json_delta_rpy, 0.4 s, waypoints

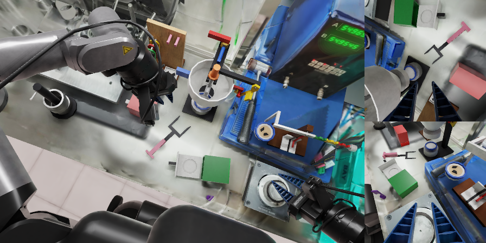R 280 -257 173, 37 65 -67, 87 -49 1, 26. L 391 132 198, -3 -43 -90, -39 84 -38, 25. Camera 159 44 882, 26 3 -96, 33 -94 6

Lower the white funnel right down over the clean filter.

{"right": {"position": {"x": 0.1, "y": -0.1, "z": -0.2}}, "left": {"position": {"x": 50.0, "y": 5.3, "z": 53.8}, "rotation": {"roll": -8.5, "pitch": 10.3, "yaw": 21.2}}}
